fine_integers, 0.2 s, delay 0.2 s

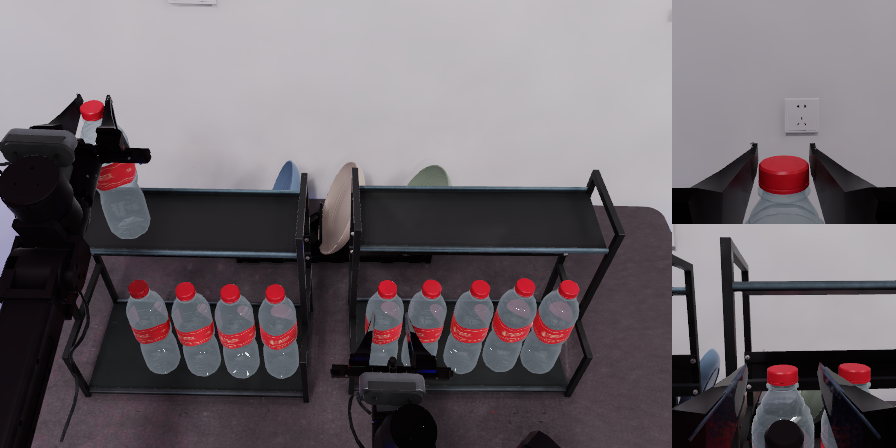R 405 -93 249, 97 -2 24, -1 -100 -1, 47. L 533 302 542, 97 -3 24, -3 -100 0, 37. Camera -129 -7 1030, 68 0 -73, 0 -100 1
40502,-9324,24949,19276,-237,24719,4749,53308,30240,54164,19211,-280,24617,3693

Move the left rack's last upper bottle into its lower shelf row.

40506,-9320,24945,19278,-237,24718,4782,53340,30234,54175,19247,-279,24578,933
